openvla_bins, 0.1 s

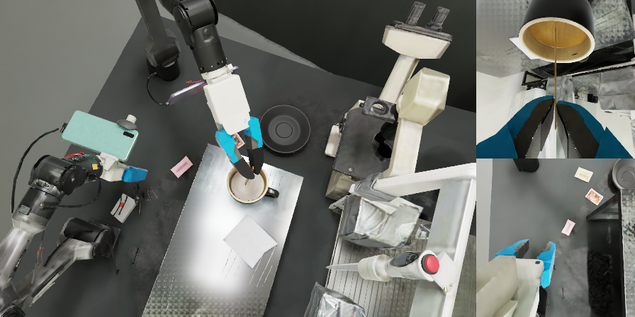R -288 25 951, 13 -3 99, 91 39 -11, 51. L 30 27 735, 31 87 38, 87 -42 25, 1. Camera 1014, 0 -28 -96

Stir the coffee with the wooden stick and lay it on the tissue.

128 128 128 128 128 128 90 128 128 128 128 128 128 0
